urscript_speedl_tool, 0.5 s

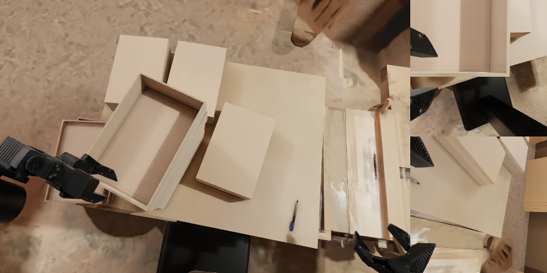R 495 797 -40, -15 59 79, 98 0 19, 103. L -270 694 64, 31 94 -14, -43 0 -90, 46. Camera 1096, 0 96 29, 100 0 0

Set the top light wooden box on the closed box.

speedl(in_tool([0.000, 0.000, 0.000, 0.00, 0.00, 0.00]), a=5) # right
rq_move(0) # right
speedl(in_tool([0.002, 0.000, 0.051, 0.00, 0.00, 0.00]), a=5) # left
rq_move(141) # left
